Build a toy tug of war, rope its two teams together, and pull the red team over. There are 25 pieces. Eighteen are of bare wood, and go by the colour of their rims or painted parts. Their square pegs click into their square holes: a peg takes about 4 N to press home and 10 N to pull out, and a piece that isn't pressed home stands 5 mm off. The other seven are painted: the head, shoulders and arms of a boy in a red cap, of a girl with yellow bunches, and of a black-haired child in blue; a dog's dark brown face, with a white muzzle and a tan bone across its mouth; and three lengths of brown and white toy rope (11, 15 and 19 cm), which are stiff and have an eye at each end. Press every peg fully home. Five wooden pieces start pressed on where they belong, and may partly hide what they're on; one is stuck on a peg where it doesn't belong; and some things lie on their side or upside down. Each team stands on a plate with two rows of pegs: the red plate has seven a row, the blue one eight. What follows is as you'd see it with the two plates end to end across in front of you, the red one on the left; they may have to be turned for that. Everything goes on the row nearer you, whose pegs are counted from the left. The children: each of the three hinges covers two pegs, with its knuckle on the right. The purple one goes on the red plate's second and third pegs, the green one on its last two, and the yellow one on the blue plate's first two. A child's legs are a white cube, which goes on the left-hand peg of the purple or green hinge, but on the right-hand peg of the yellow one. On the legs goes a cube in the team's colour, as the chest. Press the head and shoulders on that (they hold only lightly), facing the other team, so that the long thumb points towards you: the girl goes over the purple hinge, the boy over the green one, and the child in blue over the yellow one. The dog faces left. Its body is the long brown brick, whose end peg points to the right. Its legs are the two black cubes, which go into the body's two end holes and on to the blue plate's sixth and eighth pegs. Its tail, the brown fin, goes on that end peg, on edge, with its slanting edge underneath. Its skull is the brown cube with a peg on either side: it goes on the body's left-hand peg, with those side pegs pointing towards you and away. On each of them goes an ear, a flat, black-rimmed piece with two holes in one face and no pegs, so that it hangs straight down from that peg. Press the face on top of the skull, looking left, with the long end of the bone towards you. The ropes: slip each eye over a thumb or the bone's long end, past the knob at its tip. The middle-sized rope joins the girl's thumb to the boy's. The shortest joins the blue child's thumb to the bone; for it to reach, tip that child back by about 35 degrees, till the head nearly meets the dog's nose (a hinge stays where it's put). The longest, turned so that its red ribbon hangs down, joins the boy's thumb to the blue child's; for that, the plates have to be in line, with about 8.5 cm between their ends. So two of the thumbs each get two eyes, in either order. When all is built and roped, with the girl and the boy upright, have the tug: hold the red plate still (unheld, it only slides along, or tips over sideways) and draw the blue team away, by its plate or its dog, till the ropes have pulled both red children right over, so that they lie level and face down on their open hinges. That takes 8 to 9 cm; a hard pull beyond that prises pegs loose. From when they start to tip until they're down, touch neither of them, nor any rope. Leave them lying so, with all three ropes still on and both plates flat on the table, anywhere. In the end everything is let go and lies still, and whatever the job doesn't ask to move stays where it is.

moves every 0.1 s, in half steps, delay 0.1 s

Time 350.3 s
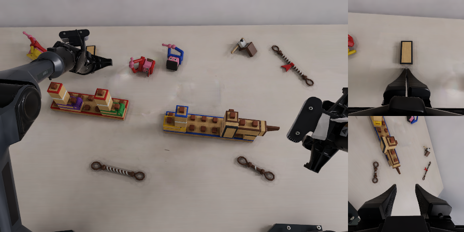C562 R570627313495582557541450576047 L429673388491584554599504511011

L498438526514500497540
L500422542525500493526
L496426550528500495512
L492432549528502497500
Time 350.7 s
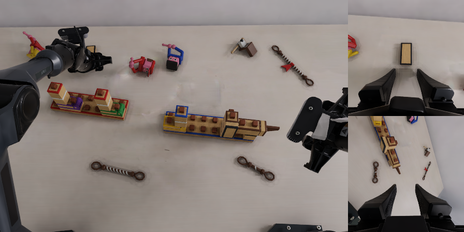C562 R570627313495582557541450576047 L430670389492583556599502510057

L490444539523500498500
L490452531519500500500
L492454526516500499500
L494456525516500499500
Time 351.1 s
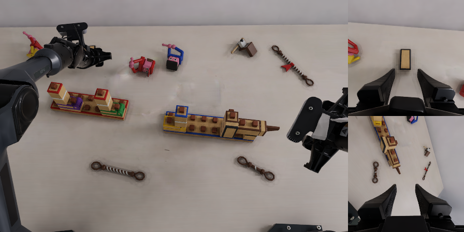C562 R570627313495582557541450576047 L430668391493581559599502510057

L493456523515500499500
L493458523515500499500
L493458522515500499500
L493458522514500497500
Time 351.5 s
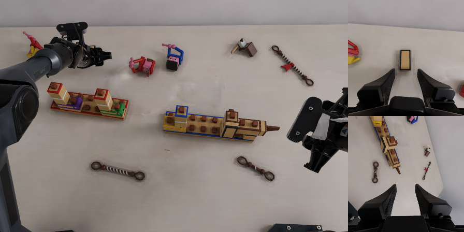C562 R570627313495582557541450576047 L430668391493580559600502510057

L493458522514500497500
L493458522514500497500
L493458522515500499500
L495458521515500499500
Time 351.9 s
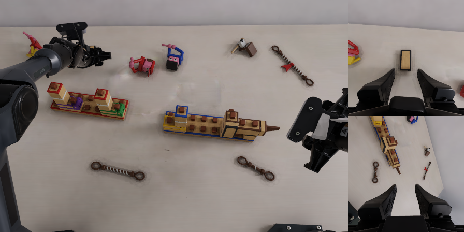C562 R570627313495582557541450576047 L430668392493580559600502510057

L495458521514500497500
L495458521514498497500
L495458521514500497500
L495458521515500499500
L500500500500500500500
hold
L499496503
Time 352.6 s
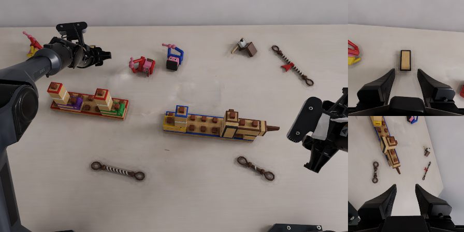C562 R570627313495582557541450576047 L429668391493581559599502510057

L498492505
L498488507
L498486507
L498484507
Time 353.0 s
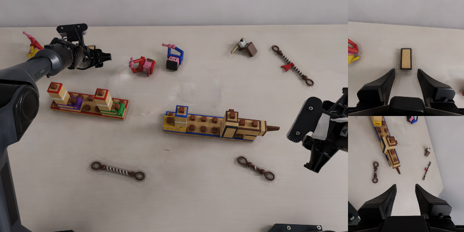C562 R570627313495582557541450576047 L429669391492581558599502510057

L498486507
L498486507
L498488505
L499496503502500499500
L501498502500500500500
L499496504
L500490506
L501484508
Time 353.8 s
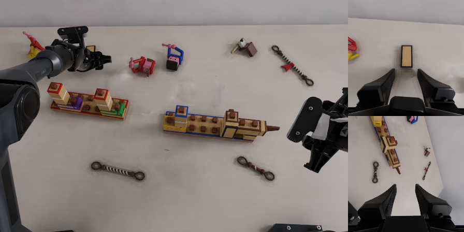C562 R570627313495582557541450576047 L429671390492583556599503510057

L501482510506500498500
L502482512506500498500
L501482510506500500500
L502482512506502500500
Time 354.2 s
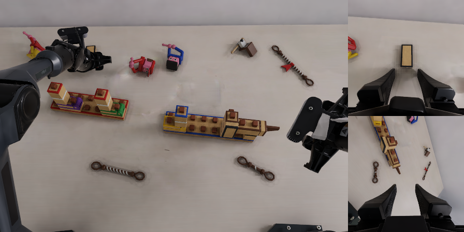C562 R570627313495582557541450576047 L429672389492583555599503511057

L502482512506502500500
L499482511506500500500
L500482513506500500500
L500482513506500500500
L500482513506500500500
L500480513508500499500
L500480513508500499500
L500480513508502499500
L500480513508502499500
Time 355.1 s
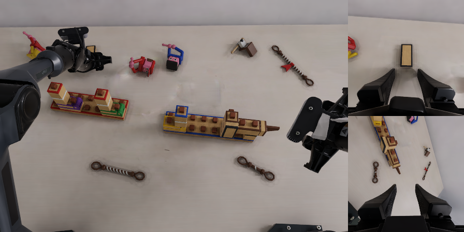C562 R570627313495582557541450576047 L429672389492583555599503511057

L500480513508502499500
L500480513508502499500
L500480513508502499500
L500480513508502499500
L500480513508502499500
L500480513508502499500
L499480511506500500500
L499482509
L498484507
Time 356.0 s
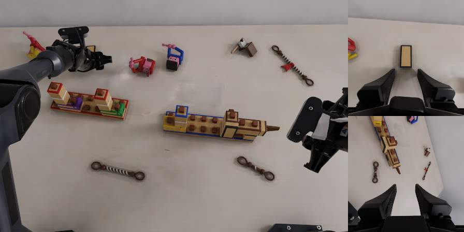C562 R570627313495582557541450576047 L430671390492582556599502510057

L498486507
L498484507
L498484507
L498484507
L498484507
L498484507
L498486507
L498488505
L499494504
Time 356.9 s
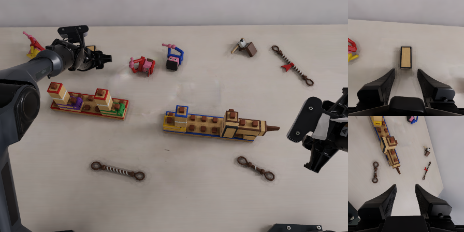C562 R570627313495582557541450576047 L430670390492582557599503510057

L499496503
L499496503
L499496503
L499496503
L499496503
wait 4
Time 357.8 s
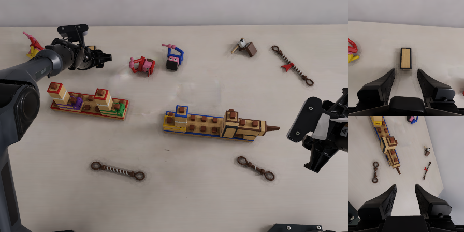C562 R570627313495582557541450576047 L430669391492581558599502510057

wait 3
L500492506504500499500
L499484515509500497500
L498476520512500498500
L498472524514500497500
L495474521512500498500
L492478520510500499500
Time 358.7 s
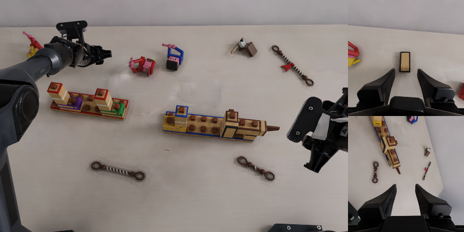C562 R570627313495582557541450576047 L430666393493578562599501510057

L494486513506500500500
L494492508
L498496505
L498498505
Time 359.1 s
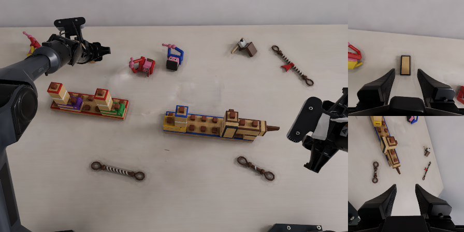C562 R570627313495582557541450576047 L429664395493577563599500511057

L498496505
L498496505
L497498503
hold
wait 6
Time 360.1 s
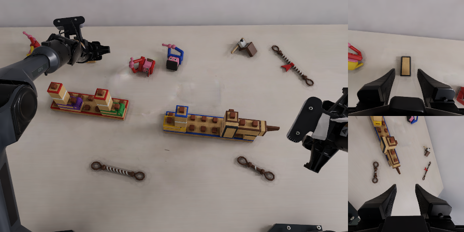C562 R570627313495582557541450576047 L429664395493577564599500511057

hold
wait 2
L498512507500502500500
L495522516
L496534525
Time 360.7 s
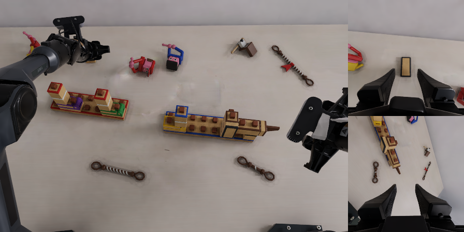C562 R570627313495582557541450576047 L429664396493576565600501510057

L497546528
L500546523
L500538519
L501526508
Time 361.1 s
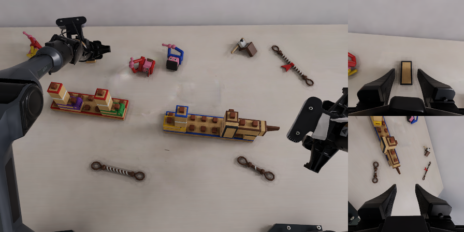C562 R570627313495582557541450576047 L428669401493575565600501509057

L501518502
L499516498
L499514498
L499516498
L501516497
L501516497
L501514497
L501514497
L501514497
L501514497
L501514497
L501514497
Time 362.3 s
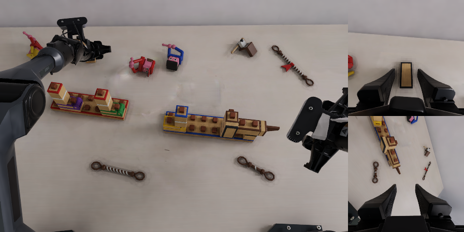C562 R570627313495582557541450576047 L428670401494576565600500509057

L499510498
L499506498
hold
hold
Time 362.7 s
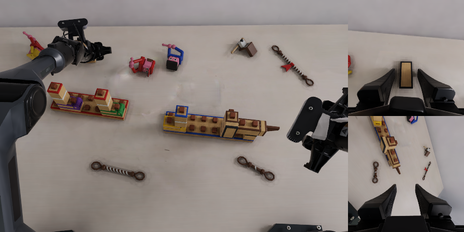C562 R570627313495582557541450576047 L428671401494576565600500509057

L500502500500498500460
L500502500500498500460
L500502500500500500460
L500502500500500500469
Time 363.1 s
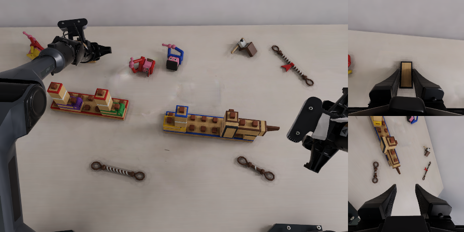C562 R570627313495582557541450576047 L428671401494576565599500510031

L502502499500500500470
L500502500500500500470
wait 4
L498488494497502503490
L496474489493502505490
L497440484491500505490
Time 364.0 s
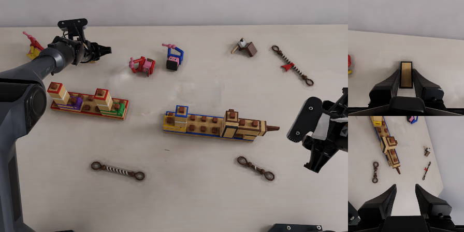C562 R570627313495582557541450576047 L428671401493577564600501509031

L498404482491498503490
L506360481
L516334480501498497490
L523340475
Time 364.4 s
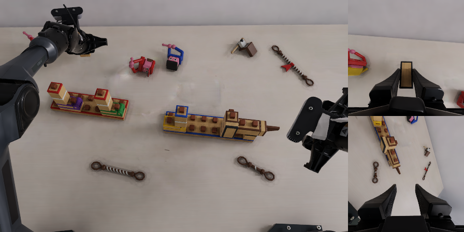C562 R570627313495582557541450576047 L427654398491579561599503511031

L528354471505500496490
L534386465502500495490
L535410460499498492490
L552446442490490478490
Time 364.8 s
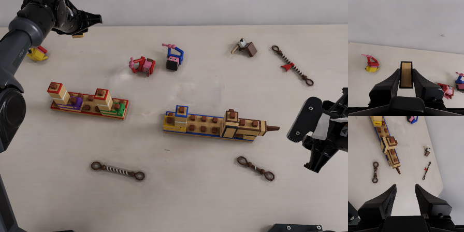C562 R570627313495582557541450576047 L430634394492578562599500512031

L567470424484482465490
L589498395472474450490
L605518375463470441490
L612524358455468437490
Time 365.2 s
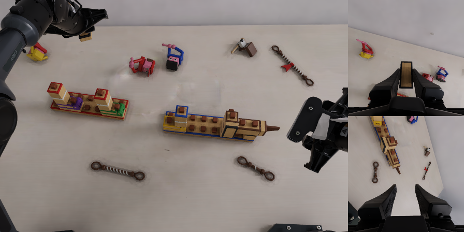C562 R570627313495582557541450576047 L442632381504585553595480525031

L613520351453468438490
L610512346450468441490
L606506343449468444490
L601500338446468447490
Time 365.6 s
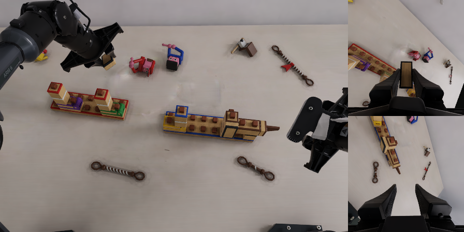C562 R570627313495582557541450576047 L459635358525591532577461550031

L598496337443470450490
L593488335439470453490
L590482331438472454490
L582478334439474458490
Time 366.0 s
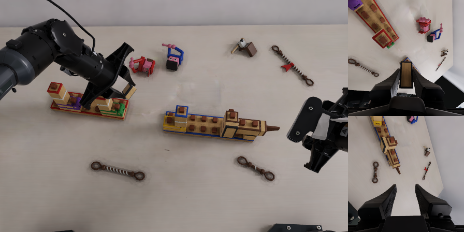C562 R570627313495582557541450576047 L474634333546588511555462574031

L574474341440476461490
L564476360447482468490
L554478374450488471490
L543496396461498478490
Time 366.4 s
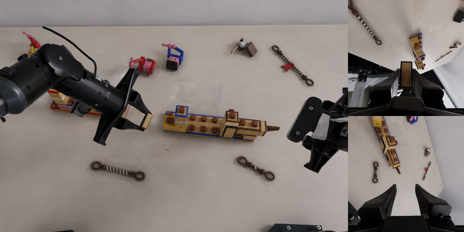C562 R570627313495582557541450576047 L484630312562578494538476589031

L536514414467508484490
L529550431473520488490
L526578440475530490490
L523616450476530491490
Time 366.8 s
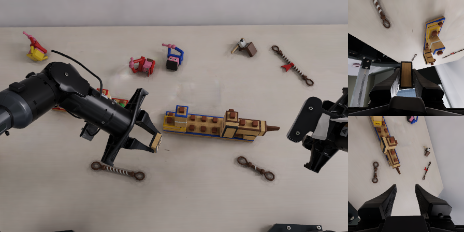C562 R570627313495582557541450576047 L489637302566572480542487590031

L520634455477524493490
L515626463482514496490
L509614470487506498490
L507586477489502499490
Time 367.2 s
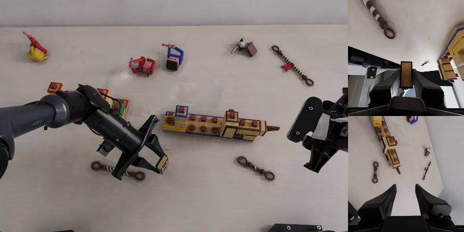C562 R570627313495582557541450576047 L491658297565568466550495586031

L505568479489500499490
L504546480491500499490
L504534480491500499490
L502518482493500498490
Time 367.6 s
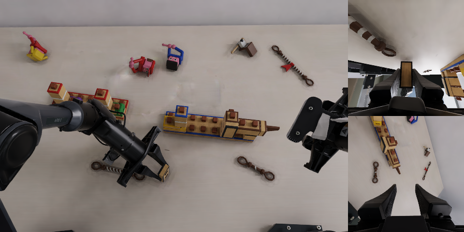C562 R570627313495582557541450576047 L491667296565567464549498587031

L502508482493500498490
L502506480
L500506481
L500506481
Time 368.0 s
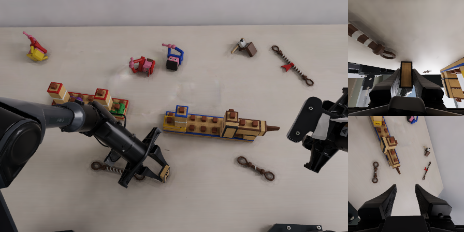C562 R570627313495582557541450576047 L492667297566566465548498587031

L500506481
L500506481
L500506481
L499506484
L499506484
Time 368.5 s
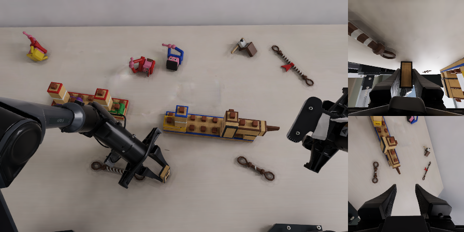C562 R570627313495582557541450576047 L492668296567566465548499588031

L497506486
L497506486
L497506486
L497506486
L497506486
L498506488
L499504490
L497504492
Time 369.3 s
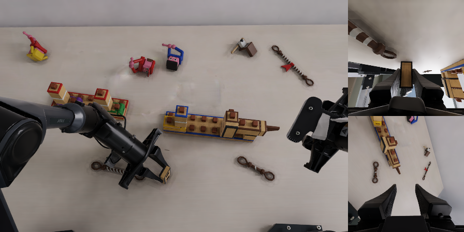C562 R570627313495582557541450576047 L492668296567565464548499588031

L498504494
L498504494
L498504494
L498504494
L498504494
L498504494
L498504494
L499504496
L497504497
L497504497
L497504497
L497502497
R500500500500500500511 L497502497501502502517
R500500500500500500511 L497502499501502502517
R500500500500500500506 L497502499501502502514
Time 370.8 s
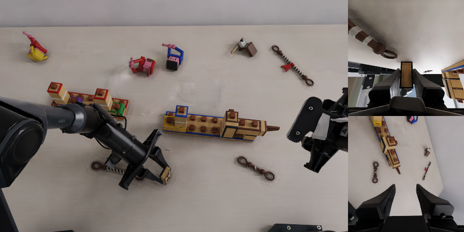C562 R570627313495582557541450576057 L491669293565565461550502586046

L502494512
L505488520505496496500
L505488520505496496500
L505486520505496496500
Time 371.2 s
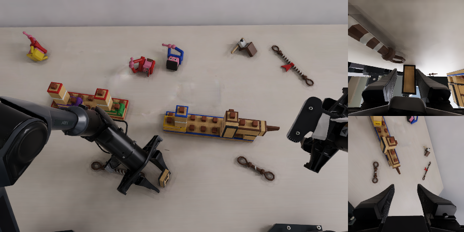C562 R570627313495582557541450576057 L491670292564566460551503586047

L505486520505496496500
R479502507494504508500 L499468522503494497500
R460504512489508517500 L495452523501494496500
R421508521481508524500 L487438530503494497500
R390518523471506525500 L483428537505492496500
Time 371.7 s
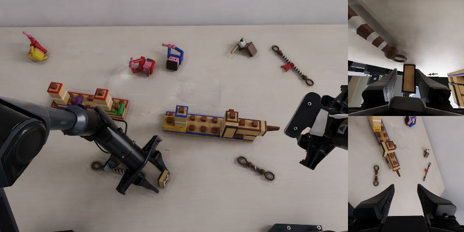C562 R565626316490583556547454576057 L490668291563566458551505586047

R360528517465504523500 L464426544523494505500
R344536507462502519500 L447426548538498512500
R340544490462502513500 L411418550560500526500
R340546479463502509500 L380416552576500537500
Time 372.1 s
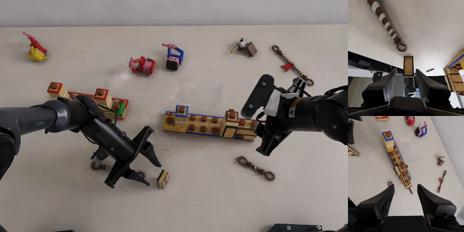C562 R540631319480590539551476582057 L482658295557575468553495585047

R347552462465504504500 L358408555589496543500
R353558449466504499500 L349402559596494545500
R363562433469504496500 L354398555595490543500
R370564424472502493500 L363396550592488540500
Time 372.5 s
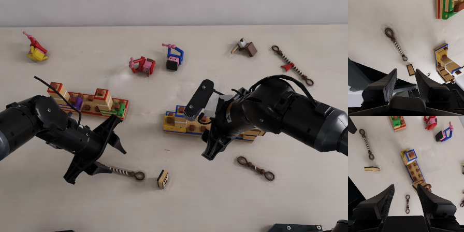C562 R515639312479595523552491585057 L459645300535593508560471574047

R388560420478502491500 L382402543581486533500
R401558422482500489500 L398404535573486528500
R422550434487498492500 L420418526558486522500
R436544444489496493500 L434426518548488517500
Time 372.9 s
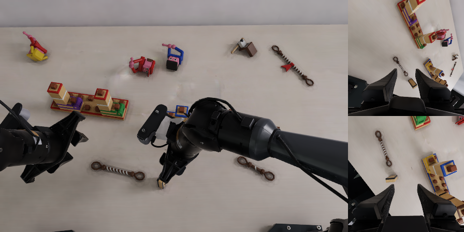C562 R497648301483598513552498586057 L442634304517589543565457563047

R464544464494498494500 L459444516532490508500
R484546478495498493500 L477458514523492500500
R494532489496500495500 L490466514516494499500
R499520492 L494468513516494497500
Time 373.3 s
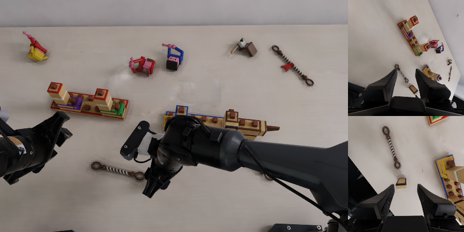C562 R492654297485598511551499586057 L438631304512586550566455560047

R504514492 L494468513513494495500
R502510495 L496468512513494495500
R502510495 L496468514513494495500
R502510493 L496468514513494495500
R502510493 L496468514513494495500
R502510493 L496468514513494495500
R502510493 L496468514513494495500
R504510492 L496468514513494495500
R502508495 L496468514513494495500
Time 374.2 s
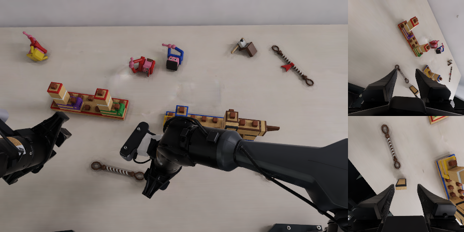C562 R492655297485598510551499586057 L437631304511585551566455560047

R502506495 L496472512513496495500
R502506495 L498478511509498497500
R502506495 L498486507506498498500
R502504495 L501490504
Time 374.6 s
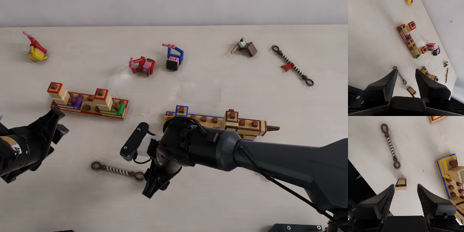C562 R492655297485598510551499586057 L437628305511583555564452560047

R502506495 L501490504
R502506495 L501490504
R502504495 L501490504
R502504495 L501492504
R502506495 L501492504
R502506495 L501492502
R502504495 L501492502
R502504495 L501492502
R502504495 L501492504
R502506495 L501492504
R502504495 L501494502
R502504495 L501494502
R503504497 L501496502
R501504497 L501496502
R501504497 L501496502
R501504497 L501496502
R501504497 L501496502
R501502497 L501496502
R501502497 L501496502
hold
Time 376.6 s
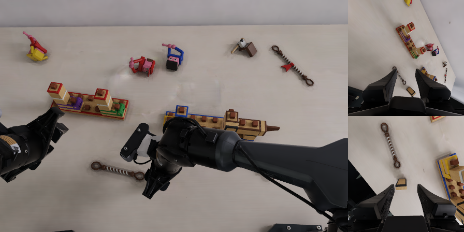C562 R492655297486598510551499586057 L437628305511582556564451559047

hold
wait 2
R489514493501494502500
R475526490504490505500
R475540490503490503500
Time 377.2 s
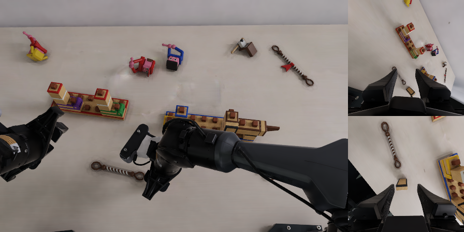C562 R491657295485598510550499587057 L437627306511582556564451559047

R479548495501492502500
R491546499
R498540501499498498500
R501522502
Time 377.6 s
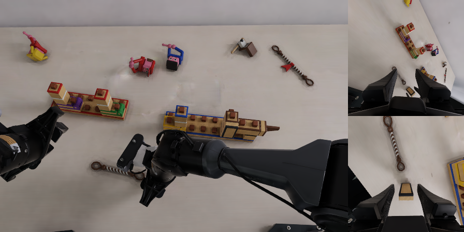C562 R489665294485598509547499588057 L437627306511582556564451559047

R499508503
hold
hold
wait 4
R499500503500500500460
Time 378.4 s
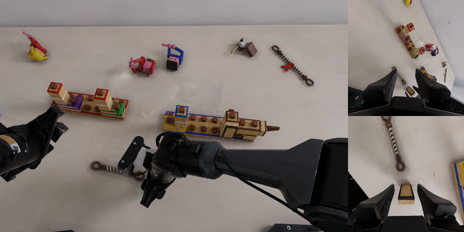C562 R489666294485599509547499588057 L437627306511582556564451559047

R499500503500500500460
R499500503500500500460
R498498501500500500471
R498498501500500500471
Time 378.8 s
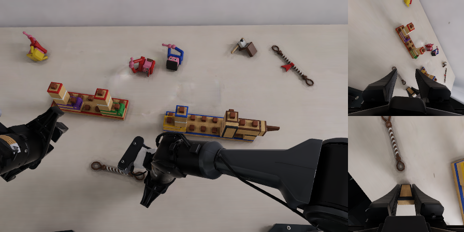C562 R489667294486599509547499588030 L437627306511582556564451559047

R498498501500500500471
hold
hold
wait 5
R511486496499500496490 L500500500500500500460
